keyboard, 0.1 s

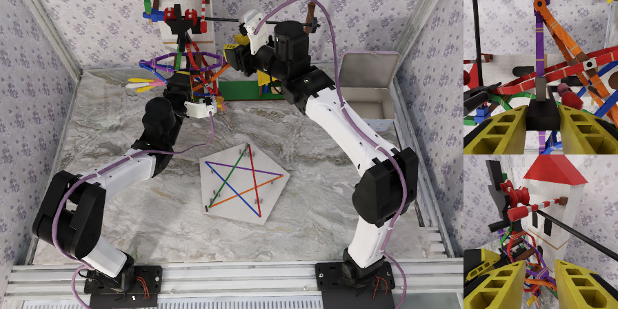R -8 584 629, -71 19 68, 69 -3 73, 30. L -132 684 607, 23 0 97, -1 100 0, 30. Camera 953, -2 87 49, 100 2 0

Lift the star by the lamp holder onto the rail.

L> w1 x30
